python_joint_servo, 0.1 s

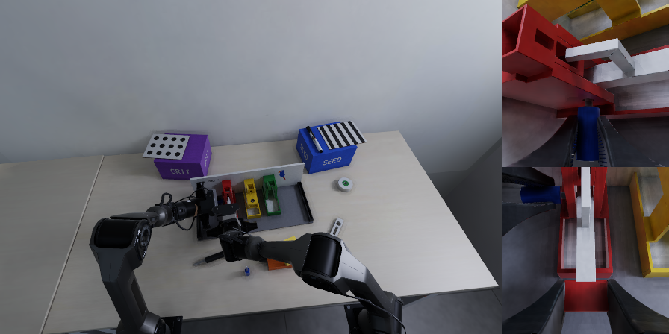R joints 65 127 -84 -56 43 99, 324 88 51, 67 7 -74, 10 -100 -1, 32. L joints -6 115 -51 73 -35 8, 411 142 53, 52 -59 -62, -81 -9 -58, 16. Camera -77 17 874, 62 -1 -79, -6 -100 -3
right.servo_j([1.127, 2.217, -1.473, -0.970, 0.742, 1.723])
right.gripper.move(0.032)
left.servo_j([-0.106, 2.005, -0.884, 1.279, -0.613, 0.138])
left.gripper.move(0.016)

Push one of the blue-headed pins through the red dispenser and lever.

right.servo_j([1.128, 2.214, -1.470, -0.978, 0.739, 1.728])
right.gripper.move(0.005)
left.servo_j([-0.126, 2.009, -0.888, 1.259, -0.615, 0.142])
left.gripper.move(0.000)
